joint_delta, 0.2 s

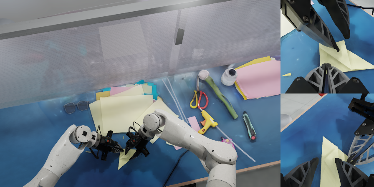R joints -33 -68 8 -76 17 1 73, 294 73 34, -49 51 -71, 74 67 -3, 34. L joints 73 -39 -54 -93 -8 3 -71, 325 120 11, -12 -70 -71, -98 17 0, 0. Camera 39 -9 1200, 46 3 -89, 2 -100 -2

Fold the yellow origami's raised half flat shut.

R492516496483496498492499
